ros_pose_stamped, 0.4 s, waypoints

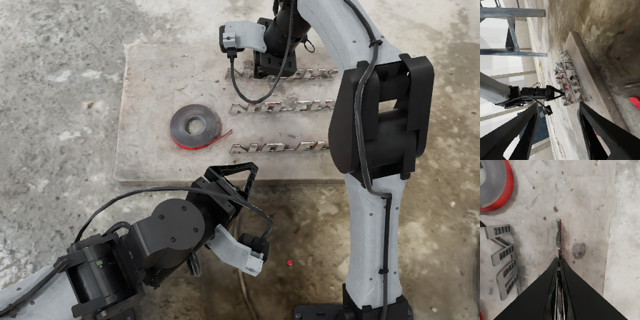R 454 -85 29, 0 27 -96, 100 1 0, 7. L 198 -40 126, 66 -65 -36, -25 26 -93, 62. Camera 2 2 700, 37 -6 -93, -2 -100 6
right_pose: {position: {x: 0.4535, y: -0.0851, z: 0.0294}, orientation: {x: -0.697, y: -0.703, z: -0.098, w: 0.097}}
right_gripper: {position: 0.0065}
left_pose: {position: {x: 0.1976, y: -0.0400, z: 0.1261}, orientation: {x: -0.315, y: 0.763, z: -0.520, w: 0.221}}
left_gripper: {position: 0.0616}

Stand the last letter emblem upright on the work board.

right_pose: {position: {x: 0.4551, y: -0.0873, z: 0.0280}, orientation: {x: -0.699, y: -0.702, z: -0.092, w: 0.096}}
right_gripper: {position: 0.0272}
left_pose: {position: {x: 0.1975, y: -0.0402, z: 0.1258}, orientation: {x: -0.315, y: 0.763, z: -0.520, w: 0.221}}
left_gripper: {position: 0.0621}
